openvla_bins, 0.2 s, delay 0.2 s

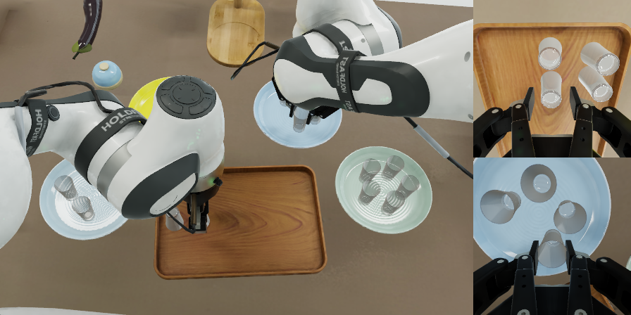R 128 -85 954, -2 49 87, 87 43 -22, 33. L -65 94 857, -2 48 88, -4 -88 48, 48. Camera 850, 2 -49 -87

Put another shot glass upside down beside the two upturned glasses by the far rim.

125 119 108 134 105 134 1 128 121 116 128 142 122 148
